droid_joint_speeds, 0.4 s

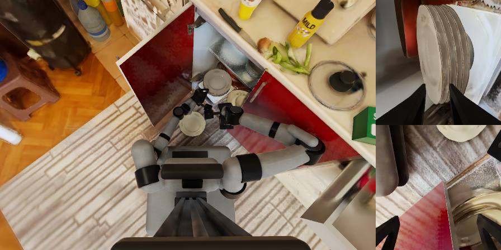R joints -73 73 -84 -139 6 54 -57, 305 -170 329, 0 0 -100, 100 4 0, 89. L joints 1 6 -28 -91 -88 -17 -16, 533 -92 203, 68 -65 -34, -25 23 -94, 27. Camera -42 13 1354, 29 1 -96, 2 -100 0

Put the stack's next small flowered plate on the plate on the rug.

[0.00, 0.00, 0.00, 0.00, 0.00, 0.00, 0.00, 0.01, -0.09, -0.15, 0.00, 0.23, -0.06, 0.00, 0.06, 0.68]
